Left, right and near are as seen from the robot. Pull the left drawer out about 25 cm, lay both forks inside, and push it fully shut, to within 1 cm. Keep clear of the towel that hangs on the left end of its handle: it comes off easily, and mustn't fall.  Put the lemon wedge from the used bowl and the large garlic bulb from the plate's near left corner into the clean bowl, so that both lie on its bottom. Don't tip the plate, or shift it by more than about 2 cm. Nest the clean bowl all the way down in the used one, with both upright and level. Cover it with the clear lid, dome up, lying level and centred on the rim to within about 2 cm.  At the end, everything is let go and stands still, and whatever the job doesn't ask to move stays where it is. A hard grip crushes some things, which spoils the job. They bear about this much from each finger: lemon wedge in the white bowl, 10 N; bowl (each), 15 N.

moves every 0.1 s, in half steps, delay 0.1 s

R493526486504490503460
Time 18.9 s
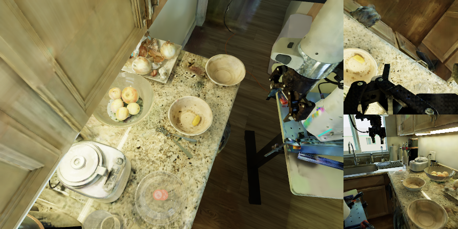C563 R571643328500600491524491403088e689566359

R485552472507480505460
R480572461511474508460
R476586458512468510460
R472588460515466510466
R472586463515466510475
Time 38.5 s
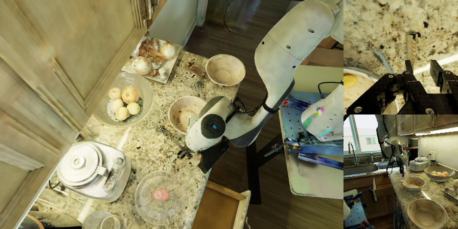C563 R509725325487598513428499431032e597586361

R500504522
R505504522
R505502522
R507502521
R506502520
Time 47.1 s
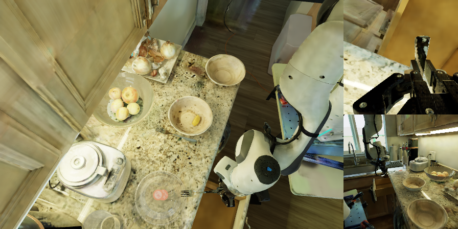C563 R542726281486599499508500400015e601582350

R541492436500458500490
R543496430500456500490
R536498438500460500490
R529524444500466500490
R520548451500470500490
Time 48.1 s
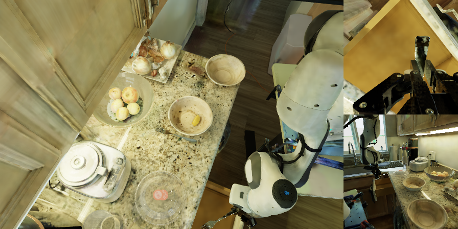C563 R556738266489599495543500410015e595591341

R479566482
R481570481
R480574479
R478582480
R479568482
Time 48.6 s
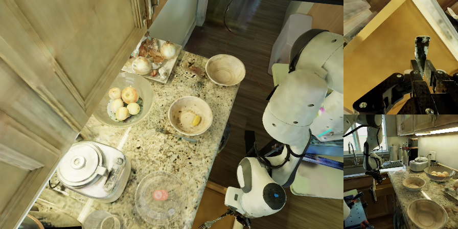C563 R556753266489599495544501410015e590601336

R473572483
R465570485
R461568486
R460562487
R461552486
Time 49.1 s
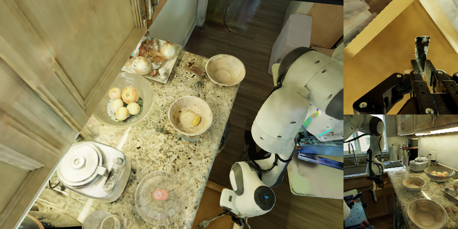C563 R555767267489599496544501410015e586612331

R463542485
R468532483
R473524483
R476518481
R477508483
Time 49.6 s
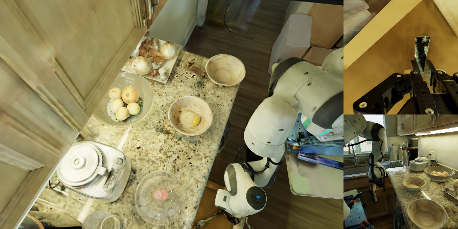C563 R552776267490599495544500410015e584620330

R479508482
R480508483
R481510485
R481510485
R481506485
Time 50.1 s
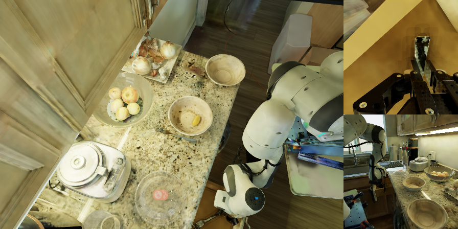C563 R552779267489599495544500410015e583622329

R481500485
R481496485
R482496487
R482494487
R482494487
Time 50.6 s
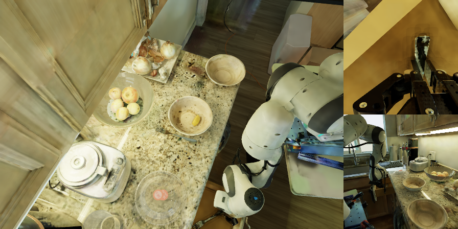C563 R552780267489599495544500410015e583623328

R485496488
R491496491
R495498496
hold
hold
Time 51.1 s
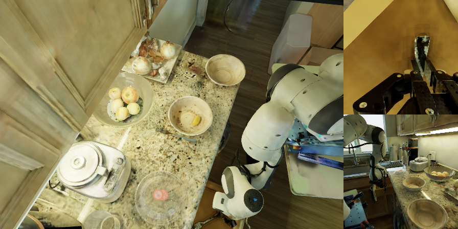C563 R550779265488599494544500410015e583624328

hold
hold
R501500502500500500514
R501498502500500500512
R501498502500500500512
R501498502500500500505
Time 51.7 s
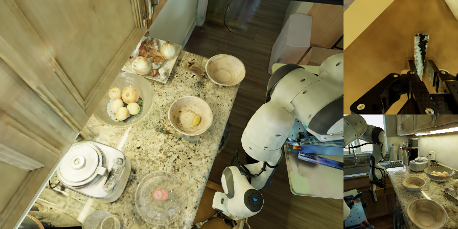C563 R549779265488599494543500410025e583624328

R501472502
R501446502
R501406502504510503500
R506370503508522507500
R513352511514536509500
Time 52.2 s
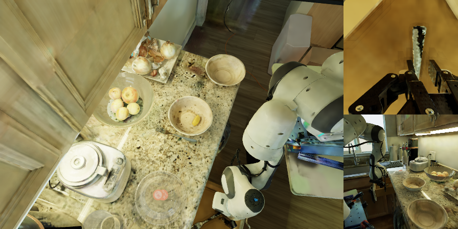C563 R548774264486599494542500409027e585620328

R517346520519544510500
R522350525524548512500
R526356527524550512500
R526362529524550512500
R527368533523552510500
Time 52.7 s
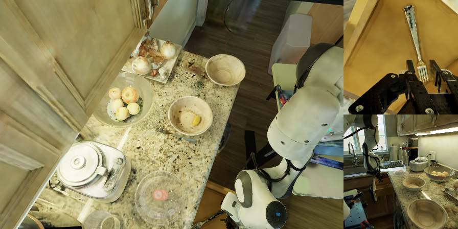C563 R546750262477597506516510402027e594600326

R521384545522552511474
R517398554522552511474
R513420572522550511478
R508438584521550509487
R502460598521550509500
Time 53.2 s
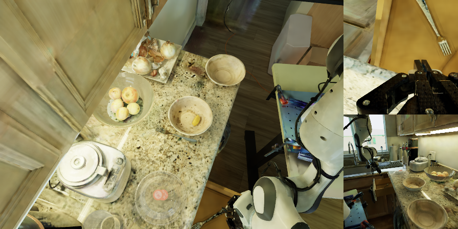C563 R544731268472593525482521404003e604588325

R498476607520550508500
R503488584515538503500
R503492584513538504500
R503492587514540506498
R508490571513532502498
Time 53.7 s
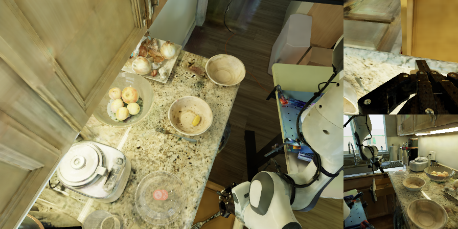C563 R540728283473587541456526414002e606586325

R503490575513534504498
R502490580516540505498
R503490566513532502498
R499492568513536502498
R496494574513540504498
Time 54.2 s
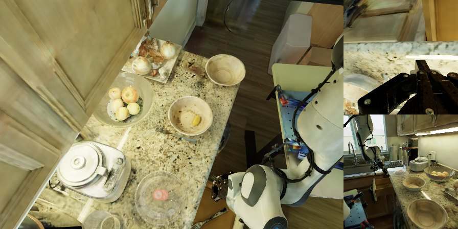C563 R536727297477582552437528427002e606586326

R500496561513534502498
R499500566513536502498
R499504571514540502498
R503506557512534501498
R498508562512536501498
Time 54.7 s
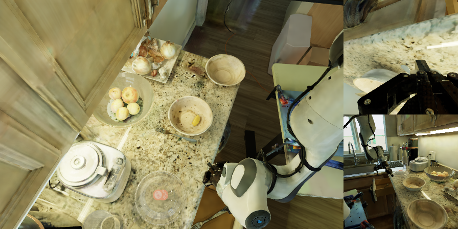C563 R532725310483577561421527445002e604588326

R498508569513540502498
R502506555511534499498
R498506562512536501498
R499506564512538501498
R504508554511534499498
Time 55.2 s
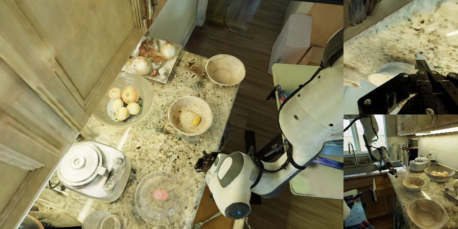C563 R528725323491572569410524463002e601591326

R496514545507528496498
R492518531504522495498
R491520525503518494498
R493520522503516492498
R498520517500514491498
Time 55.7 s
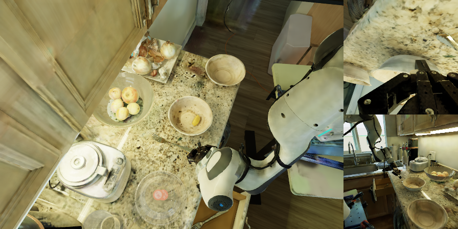C563 R523726331497568573405521476002e598594326

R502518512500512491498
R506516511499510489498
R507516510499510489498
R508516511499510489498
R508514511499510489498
